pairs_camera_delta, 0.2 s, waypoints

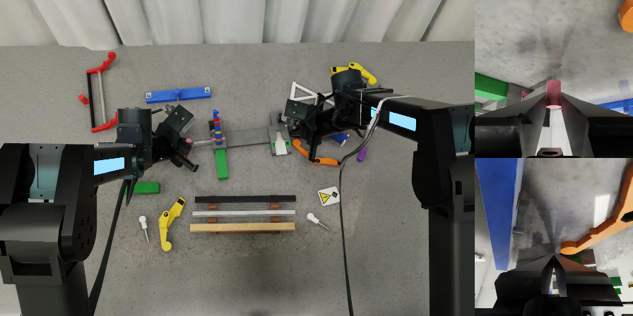R 140 -59 831, -57 18 80, -23 91 -36, 0. L -121 -35 799, 44 -16 89, -76 -58 27, 15. Camera 761, 0 -38 -93

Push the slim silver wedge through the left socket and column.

R: position x=-13 y=+1 z=-6 rotation rx=-0.2 ry=-2.8 rz=-0.4 | L: position x=+2 y=+2 z=+0 rotation rx=-0.4 ry=+0.4 rz=+0.1 grip=-15
